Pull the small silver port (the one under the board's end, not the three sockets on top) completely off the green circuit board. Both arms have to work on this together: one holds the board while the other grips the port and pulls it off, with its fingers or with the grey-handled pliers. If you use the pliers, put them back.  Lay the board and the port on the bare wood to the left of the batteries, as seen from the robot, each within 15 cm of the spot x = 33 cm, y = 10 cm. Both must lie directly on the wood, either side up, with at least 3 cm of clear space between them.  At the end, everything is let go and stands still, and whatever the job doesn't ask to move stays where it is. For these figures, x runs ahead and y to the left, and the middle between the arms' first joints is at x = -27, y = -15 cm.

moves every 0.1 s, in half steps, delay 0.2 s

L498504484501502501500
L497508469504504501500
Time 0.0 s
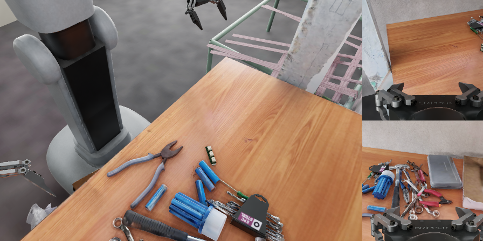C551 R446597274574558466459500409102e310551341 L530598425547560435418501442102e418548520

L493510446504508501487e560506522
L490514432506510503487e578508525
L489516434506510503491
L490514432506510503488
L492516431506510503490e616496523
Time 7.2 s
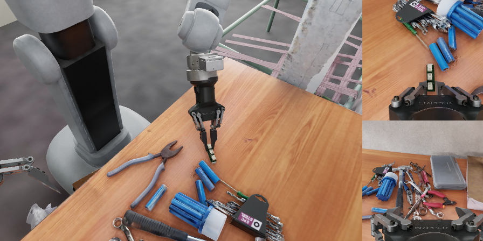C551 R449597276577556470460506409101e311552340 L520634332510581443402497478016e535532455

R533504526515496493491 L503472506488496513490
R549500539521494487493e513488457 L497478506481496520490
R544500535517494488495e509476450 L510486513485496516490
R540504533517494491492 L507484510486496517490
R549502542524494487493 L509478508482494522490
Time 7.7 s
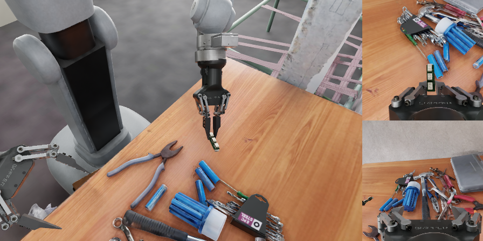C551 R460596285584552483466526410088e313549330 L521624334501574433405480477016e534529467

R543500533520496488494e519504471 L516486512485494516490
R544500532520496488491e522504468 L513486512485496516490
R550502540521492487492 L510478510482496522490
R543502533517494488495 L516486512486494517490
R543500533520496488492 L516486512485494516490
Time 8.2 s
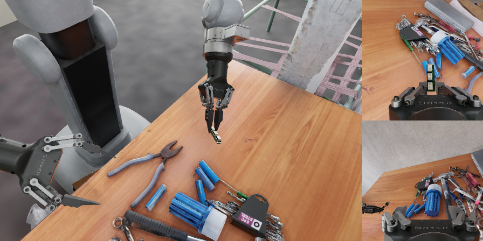C551 R472596295590544496474545415076e318551323 L521619335491562422410461479016e532529475

R553498543524494487493e535534489 L509480511482494522490
R544502535520496488495e529524487 L516486512486494517490
R543500533518496487491 L514484511485494516490
R552500541522494485492 L513478512481494520490e485516524
R544500535520494488495 L514488514486496517490e486516520
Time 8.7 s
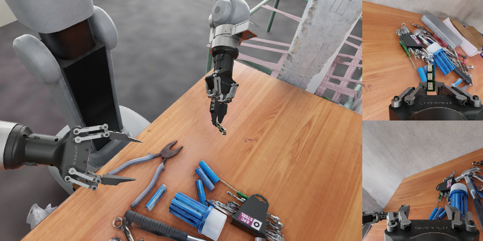C551 R483596304594534507484562423066e326559322 L523614338485548413420443482016e530530481

R546500533520494488492 L516486512486494517490
R553500540524494487493 L514478511481494520490
R545502537520496488495e537528499 L514488514488496516490
R544502535520496488491e538526498 L517488514488494516490
R550500540522494488492 L514476511481494520490
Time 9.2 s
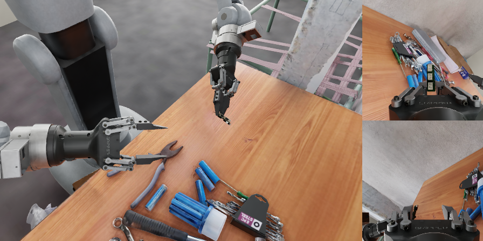C551 R495595314597520517496577436054e337571324 L525609340481531407432428490016e527533485

R543502536518494490494 L509490514486496517490
R545502537520494488492 L513488512486494517490
R553502540524494487493 L511476508481494520490
R546502536520496488495 L507486510485496516490
R544502535520496488491 L510488510485496516490e487526502
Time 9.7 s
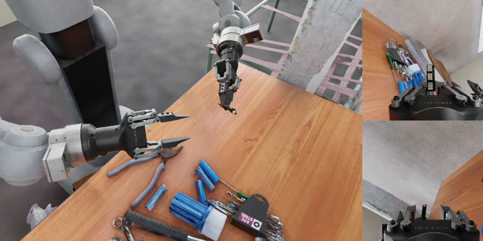C551 R507594323597505524508587451042e347578327 L527603343482513402445416499016e526536486

R552500539524494487492e558528512 L510478510481496520490e484532502
R545502537520494488495e551520508 L510486510486496517490
R546502533518494490492 L510486510485496519490
R547500532522494488493 L510478510482494522490
R542500532520496488495 L507488510486496517490
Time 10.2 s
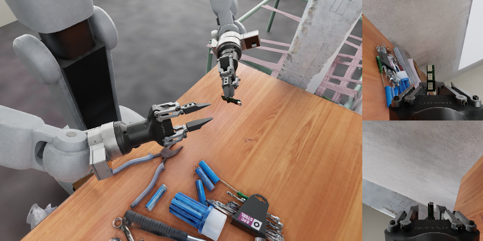C551 R518594333595489529520592468032e360585331 L529598345485495401460409510016e523542486

R536504523510498496500 L506490508489498512490
R531502516 L507490504490498510490
R528494511 L504492504493498510490
R521498510 L503494503494498506490
R517498508 L501496501
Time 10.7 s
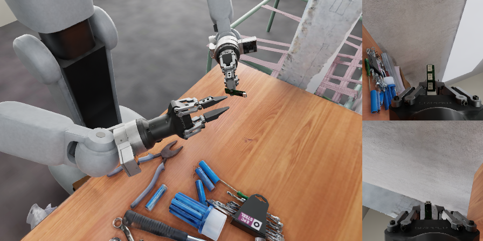C551 R528593338594480529526594478026e371589334 L531595347489482402472406520016e522546485

R516500507
R514498505e511496488
R513498507e510496484
R511500505
R511502503
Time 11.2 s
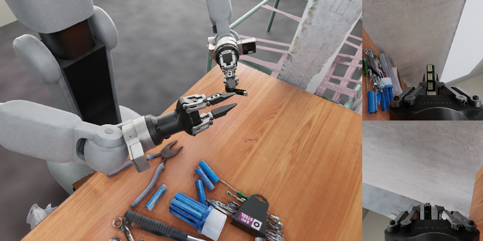C551 R532592340594480529527594479026e375590334 L531594347490481402473406521016e521547485

R509500503
R504500504
hold
hold
hold
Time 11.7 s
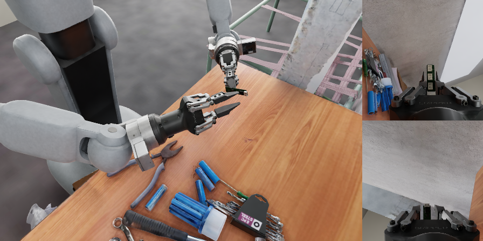C551 R533592341594481530526594478026e376589333 L531594347490480402473406522016e521547485

R507498504
R514498505
R516496507500500500492
R516498507500500500492
R514498508500500500494
R510500504500500500492
R506500503500500500494e504496487
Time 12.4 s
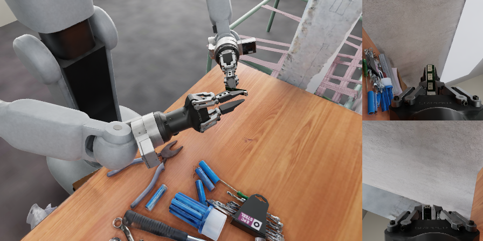C551 R536591342594480529527594478019e379590333 L531594347490480402473406522016e521547485

R504500501e504494484
R504502504
R503502503
R501502501
R501500501500500500487
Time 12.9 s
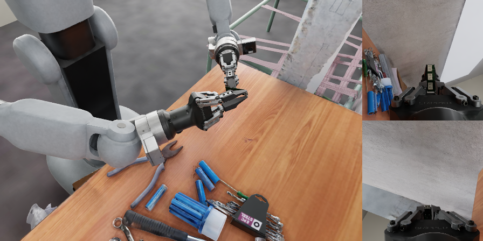C551 R538591343593480529527594479013e380589332 L531594347490480402473406522016e521547485

R501500501500500500487
R501500501500500500491
R501500501500500500491
R501500501500500500491
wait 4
R501498499
R504498496
R508496491
R511494488
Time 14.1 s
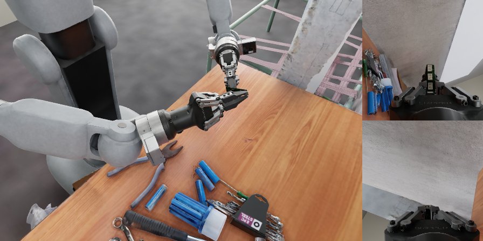C551 R538591343594480529527594478009e381589332 L531594347490480402473406522016e521547485

R512492484
R512490481
R508492483e508492480
R505494483e505492480
R503500486
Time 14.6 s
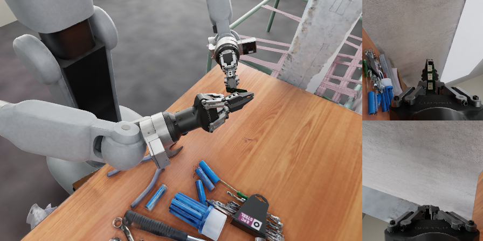C551 R541590341593480529527594479009e383589331 L531594347490480402473406522016e521547485

R503500483
R503498483
R500498486
R498500490
R497500492
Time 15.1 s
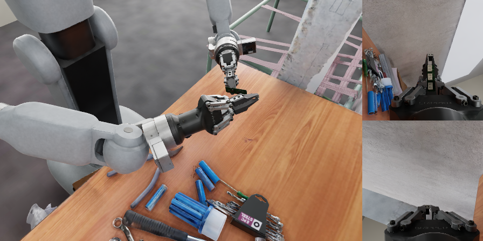C551 R543589338593480530527594479009e385587328 L531594347490480402473406522016e521547485

R498500493
R498500493
R497500494
R497498494
R497498494
R497500494
R497500494
R498500493
R498500493
R497500494
R497498494
R497498494
R499504496494500503491 L504504504503500497490
R500510500490498504491 L510510507507502493490
R503518506480494509491 L521520515517504483490
R507528513471492513491 L533526521522502477490
R509530511466492515491 L540526525525502474490
R510530515466490515491 L533528521525506474490
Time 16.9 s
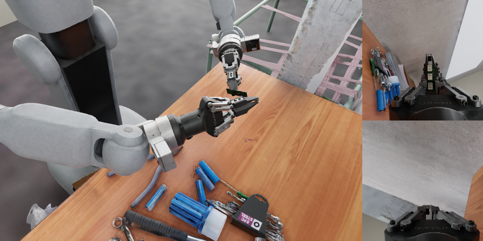C551 R544593339594489534522592469009e385586325 L533597349487489401466407515016e522544486

R509530517466490515491 L537526522526504473490
R509530517466492515491 L540528525526504473490
R509530517466492515491 L537528525525504471490e499476518
R509530517468490516491 L537528522525504471490e497482517
R510530515465490516491e528470463 L539524523525504474490
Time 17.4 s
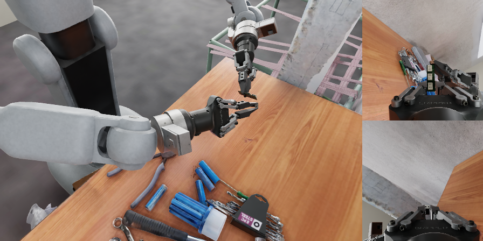C551 R546602343591514540513581443010e389581317 L542606355483516403444417496016e524535490

R510530515465490516491e532466461 L539524523524504473490
R507532518465490516491 L540524522525504471490
R509532517466490515491 L536528523526504473490
R510528521466490515491 L537524522524504473490
R512528520466490515491e550462474 L536526523525506474490
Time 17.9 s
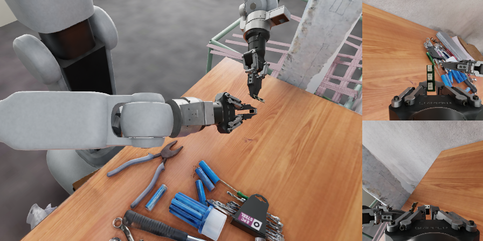C551 R549611347583540539507561421010e397575310 L552614361487543411425437481016e524530493

R512528522468490516491e556454471 L536528523526506473490
R510532518465490516491 L539524523525504471490
R512532520466490515491 L534526525524504473490e499500501
R512534520465490516491e566462497 L536526523526504473490e500502500
R510534518466490518491e572454497 L537526522525504474490
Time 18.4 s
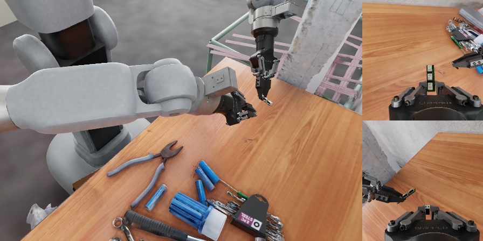C551 R552620352572563529507535407010e410567307 L561622367496565424411463473016e525526493

R510532515465490516491 L534522516524506473490
R510532513465490516491 L530526518524506473490
R509530514469490515491e579432504 L523524514524506476490
R507516501478494509491 L513516507515504484490
R504518496490498504491 L506512500504502493490
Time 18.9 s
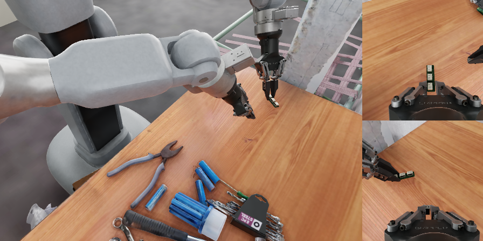C551 R554629357560579513512507401010e427557308 L571629374512580441404493472016e526526491

R500524500e520476500 L507518504
R500524500e521470495 L507520504
R501516496 L507516504
R500514497 L503514503
R500512500e516476498 L501512501
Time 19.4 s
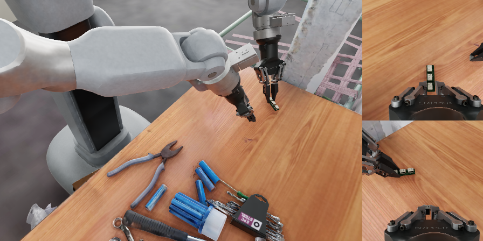C551 R555633358557582509514501401010e436548309 L572633375515582444404499473016e527527489

R499514501e518470498 L501512501e505494491
R500512494 L503512500e507492490
R500512497 L504512501
R500508500 L504506499
R499504501e510484498 L503502500
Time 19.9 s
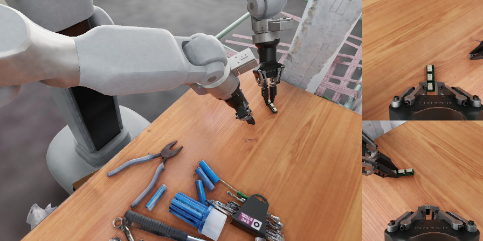C551 R555636357557582508514500401010e438545308 L572636375515582445404499473016e528527487

R497504500e510482498
R500500497
hold
hold
hold
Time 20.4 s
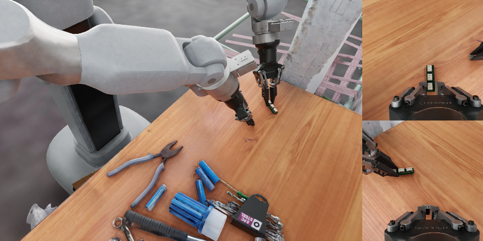C551 R555637357557582508514500401010e439543308 L573637375515582444404499473016e528527487

hold
R500500500500500500515 L500500500501500499514
R500498500499500499515 L500500500501500499513
R497492500500500500512 L497494503500500500511
R494488500e505476491 L500486503
R486464495e500462477 L499462513
R479442488 L498438520
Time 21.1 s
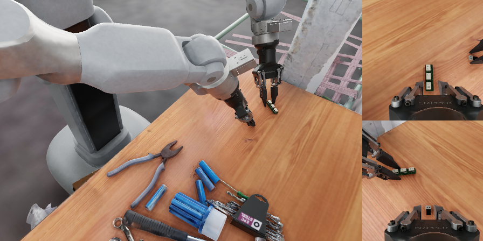C551 R555636358557582509514501401023e439541308 L572637375516582445404500473028e528527488

R472420495 L495412523
R469406498 L489402523
R479416499 L492416514
R486436500e497440477 L493434507
R492468500e504454490 L494464503
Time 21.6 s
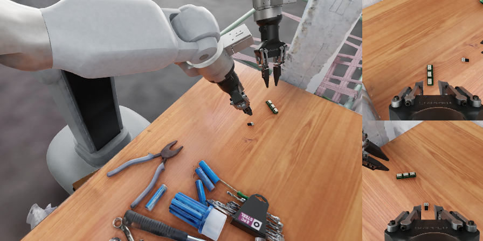C551 R549620357557582508514500401023e436532300 L571620382516582445404500472028e524520497

R498488493 L501484499
R496504496 L499496499
R497502497 L500496500
L499496499
R499502496
